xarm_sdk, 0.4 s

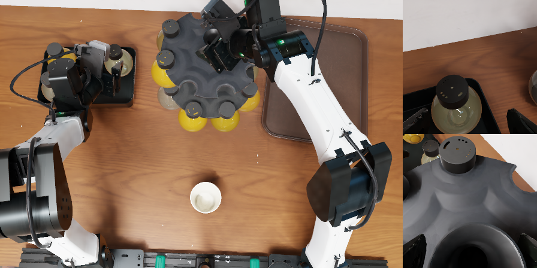R 488 9 246, 45 61 -65, 82 -57 3, 73. L 490 264 147, 88 -24 -40, -28 -96 -3, 59. Camera 37 26 905, 33 0 -94, 3 -100 2
right.set_servo_cartesian([488.4, 9.4, 245.7, 177.5, -49.3, 57.0])
right.set_gripper_position(661)
left.set_servo_cartesian([489.5, 263.7, 146.7, -175.8, -66.2, -20.0])
left.set_gripper_position(535)

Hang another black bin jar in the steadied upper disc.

right.set_servo_cartesian([488.1, 9.3, 245.5, 177.5, -49.3, 57.0])
right.set_gripper_position(663)
left.set_servo_cartesian([499.7, 276.4, 127.2, -179.6, -65.2, -13.0])
left.set_gripper_position(543)
